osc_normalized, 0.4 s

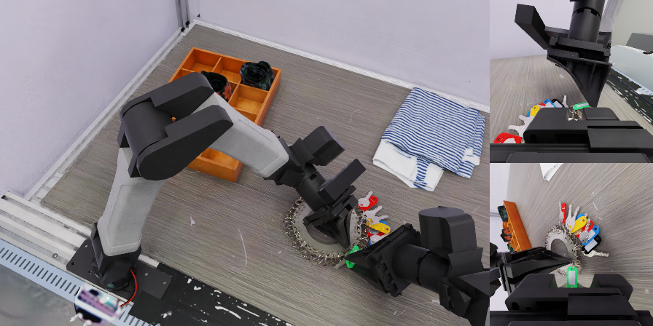R 176 -94 62, 38 51 -77, -36 -69 -63, 18. L 226 -73 26, -36 -86 -36, -93 37 4, 1. Camera -126 -3 719, 53 22 -82, 40 -92 1

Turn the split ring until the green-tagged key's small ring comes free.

[-0.003, -0.007, -0.004, 0.022, -0.003, -0.002, 1.00, 0.005, 0.007, 0.010, -0.113, 0.049, 0.001, 1.00]
